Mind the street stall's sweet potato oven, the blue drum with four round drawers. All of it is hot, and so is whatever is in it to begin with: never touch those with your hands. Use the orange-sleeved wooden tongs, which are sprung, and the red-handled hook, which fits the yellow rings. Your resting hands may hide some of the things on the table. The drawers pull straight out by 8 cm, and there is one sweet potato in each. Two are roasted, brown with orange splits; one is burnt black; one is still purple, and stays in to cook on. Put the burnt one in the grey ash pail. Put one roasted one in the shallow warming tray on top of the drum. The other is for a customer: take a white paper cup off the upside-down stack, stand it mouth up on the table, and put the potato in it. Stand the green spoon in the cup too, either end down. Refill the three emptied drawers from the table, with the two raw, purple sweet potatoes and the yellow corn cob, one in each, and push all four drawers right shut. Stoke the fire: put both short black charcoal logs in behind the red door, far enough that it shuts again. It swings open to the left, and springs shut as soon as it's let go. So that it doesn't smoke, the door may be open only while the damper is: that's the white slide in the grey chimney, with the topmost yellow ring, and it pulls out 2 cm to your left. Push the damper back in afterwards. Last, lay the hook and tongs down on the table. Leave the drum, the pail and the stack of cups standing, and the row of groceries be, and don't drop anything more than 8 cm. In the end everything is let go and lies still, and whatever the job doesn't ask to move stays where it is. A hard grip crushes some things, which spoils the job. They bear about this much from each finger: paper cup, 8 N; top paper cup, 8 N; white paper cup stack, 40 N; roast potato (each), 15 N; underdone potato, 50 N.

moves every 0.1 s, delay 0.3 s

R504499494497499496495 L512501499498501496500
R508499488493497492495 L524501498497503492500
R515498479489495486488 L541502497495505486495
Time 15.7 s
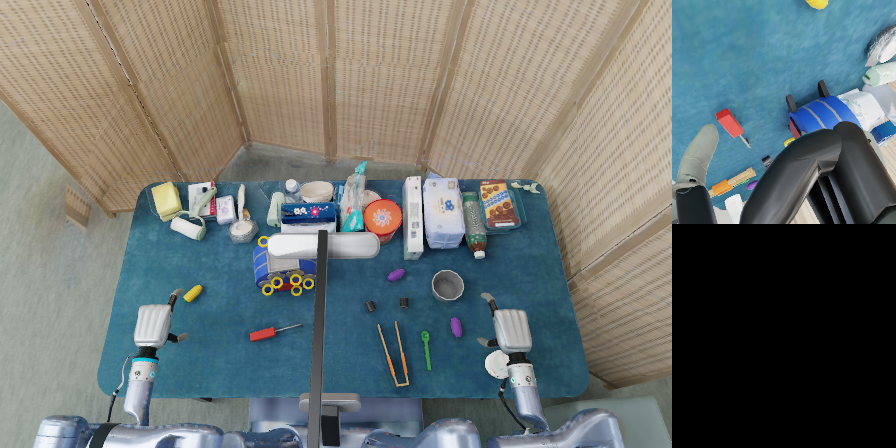C563 R592782332452575545506451587105e612708255 L393783333553573544489455588105e375710257

R519498473486494481489 L552503497493506483495
R521499470484493480486 L559503496492507481495
R520501469484493481491 L560503496492507480500
R521505470485493480495 L560504495492506481500
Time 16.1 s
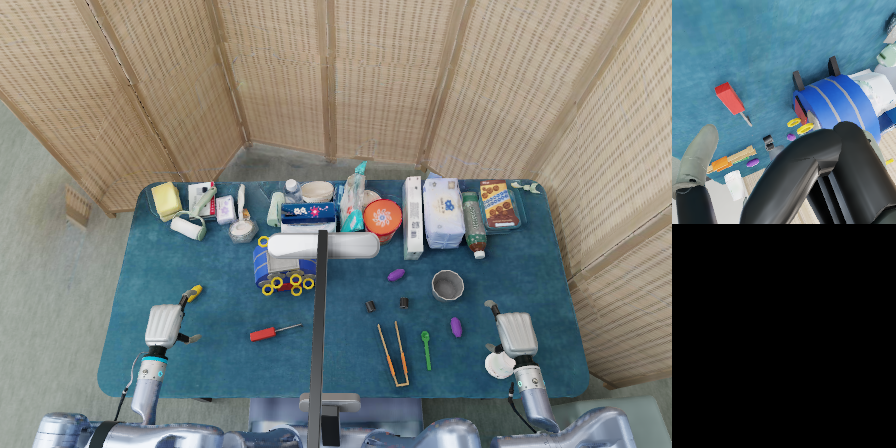C563 R598782324465588532493464593091e611697255 L407784332567565536487462592103e375710259

R520508471485493480500 L560504495492506481500
R516508477487495485500 L560503495492507480493
R512507482490496489500 L559503496492507480493
R506504491495498494500 L560504496492507481500
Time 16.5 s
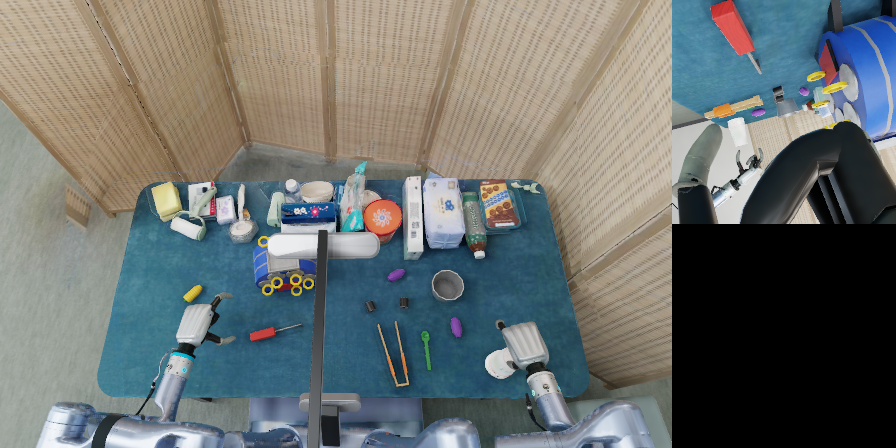C563 R606784312490599509477489597080e608683256 L431785331585547523487476596099e376714264

R501502497 L561503496493507481500
L560503496493507480500
L558503496493506481500
L547503497494505485500
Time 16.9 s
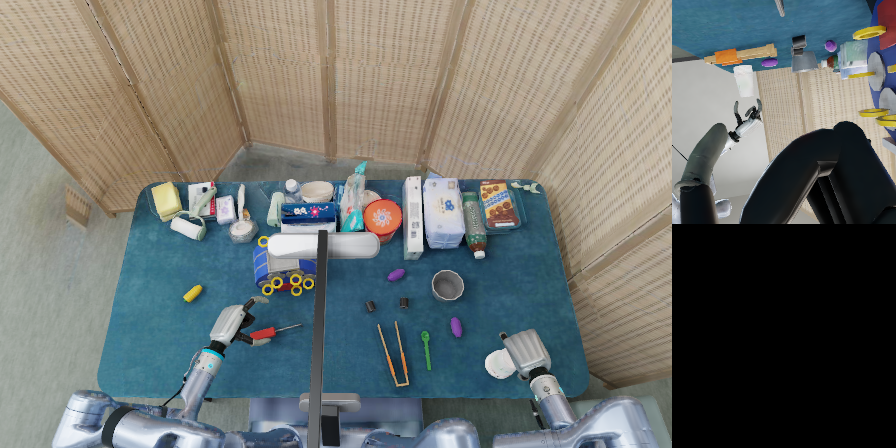C563 R609786308500600500473500596080e606679257 L455786329597523511491490599091e380723270

L536502497496504488500
L518502499498502495500
L507501499
hold
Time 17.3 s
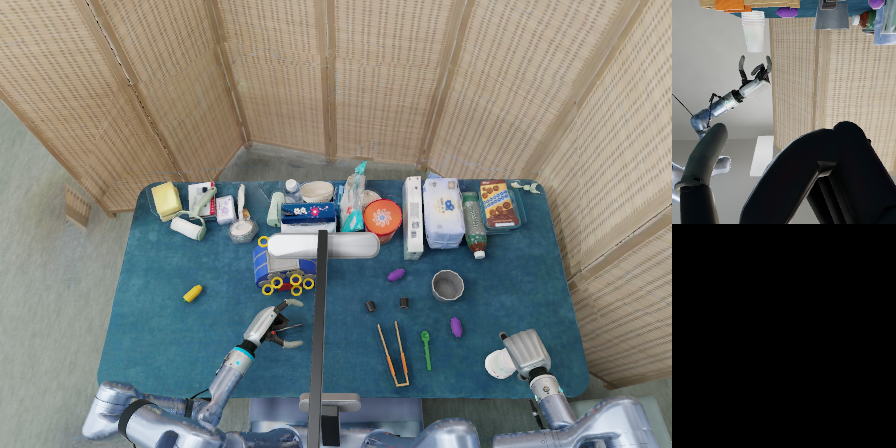C563 R609786308500600500473500596080e606679257 L474787328600501503497499600091e385733274

hold
hold
R502510501
R504520502
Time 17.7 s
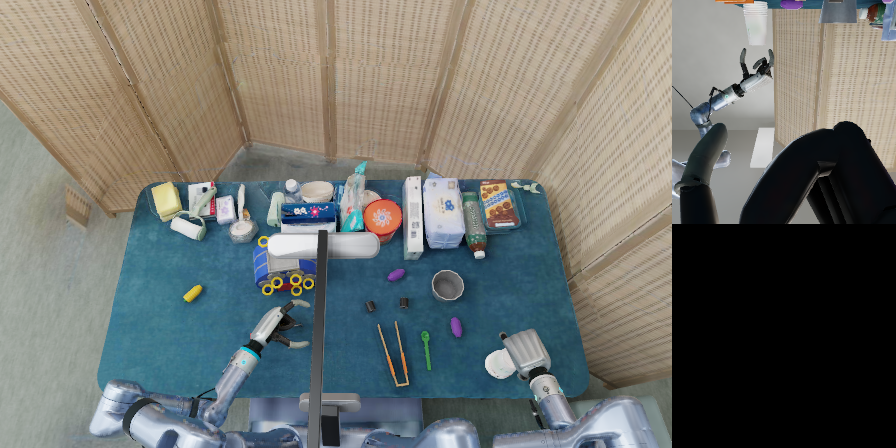C563 R609786308500600500473500596080e607680257 L475787328600500502498500600091e386735275

R502521501
R500517501
R500509500500500500477
R500503501500500500477
R500500501501500500493
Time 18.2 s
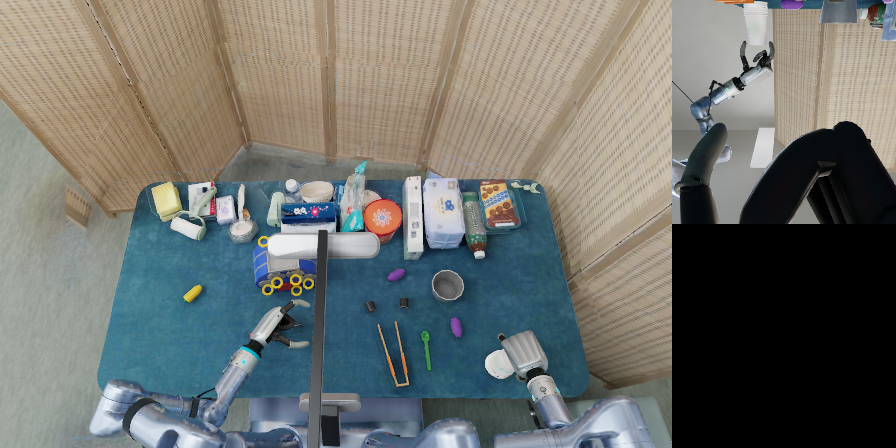C563 R610793308500600500473500596080e609685257 L475787328600500502498500600091e386735275

hold
hold
hold
hold
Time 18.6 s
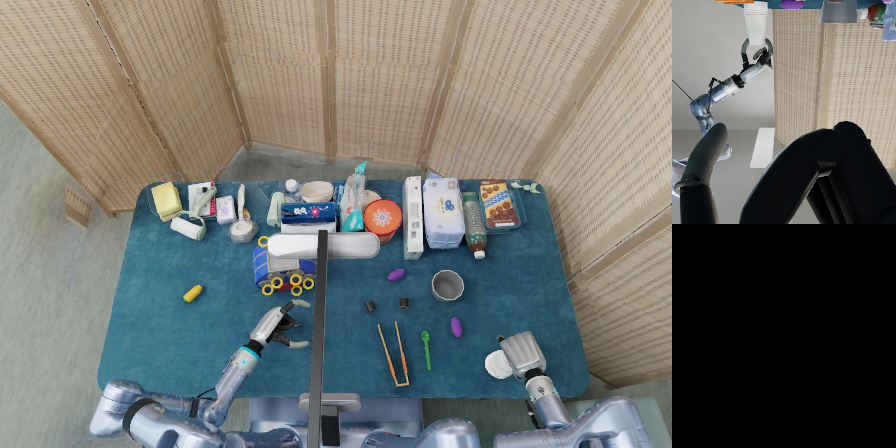C563 R610794308500600500473500596056e609687257 L475787328600500502498500600091e386735275

R500493500
R500485500
R501475500
R501470500
R501464500
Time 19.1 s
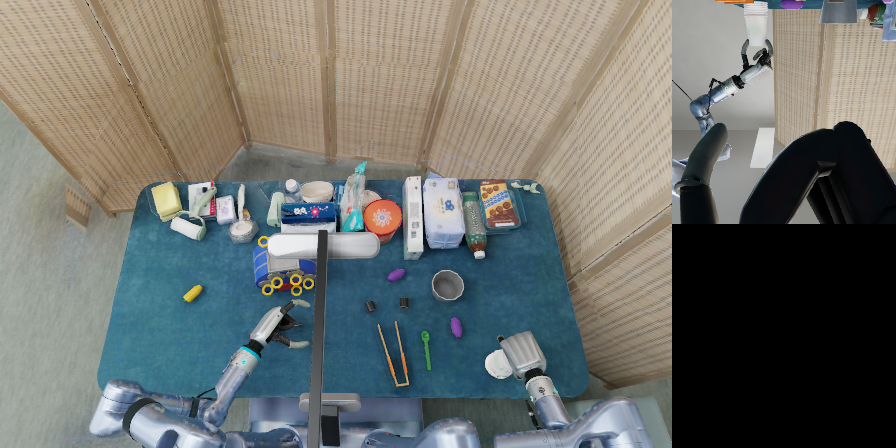C563 R610791309500600500473499596056e608684257 L475787328600500502498500600090e386735275

R501459500
R502463500
R502469500
R501484499
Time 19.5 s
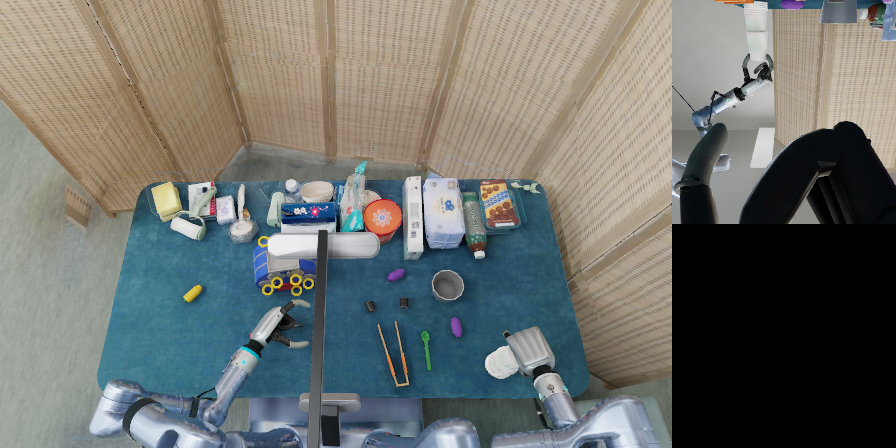C563 R610777309499600501473499596056e603673256 L475787328600500502498500600090e386735275

R501494499
hold
hold
hold
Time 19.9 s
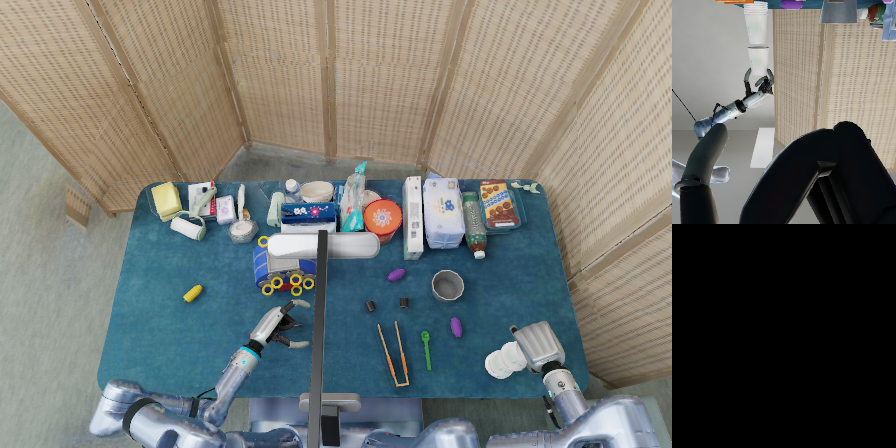C563 R610770309500600501473499596056e598665256 L475787328600500502498500600090e386735275

R489494502499501505500
R477488505498501509500
R463484508498501514500
R452484510497502519500
R444490513497502522500
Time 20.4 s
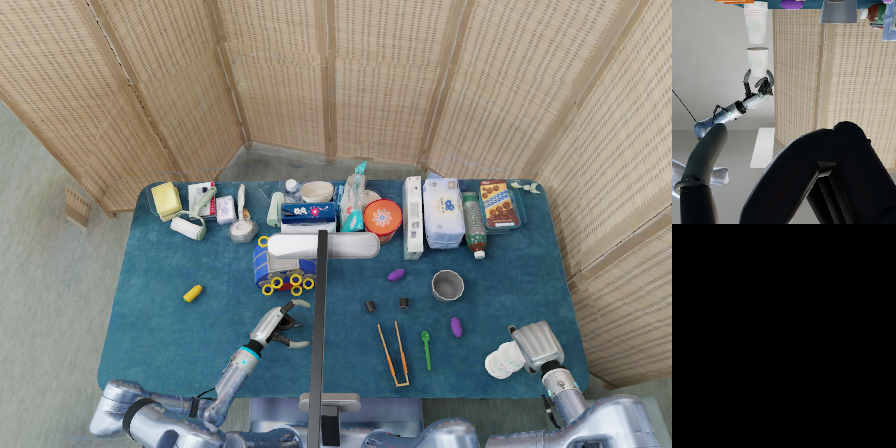C563 R605768309493600499474499597056e596663256 L475787328600500502498500600090e386735275

R442496513497502523500
R441504512497502523500
R440510512497502524500
R439516512496503525500
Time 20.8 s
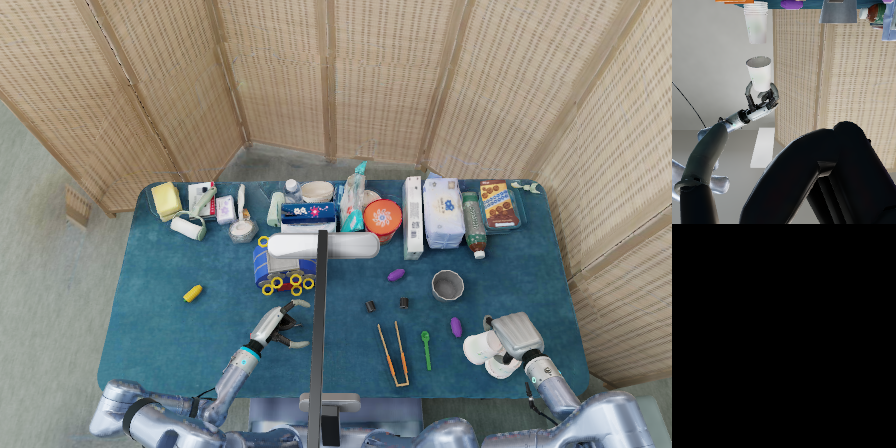C563 R587763313466594496479496598056e593659257 L475787328600500502498500600090e386735275

R440520512496503525500
R441522512496503524500
R441523511497503524500
R440524511497503525500
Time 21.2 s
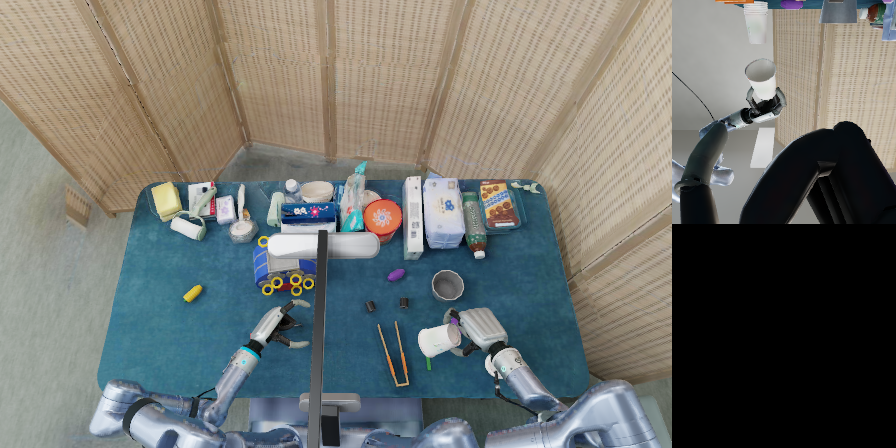C563 R560769318433574494485495599056e600672263 L475787328600500502498500600090e386735275

R441524512497503525500
R441522512497503525500
R440520512496503525500
R439516512496503525500
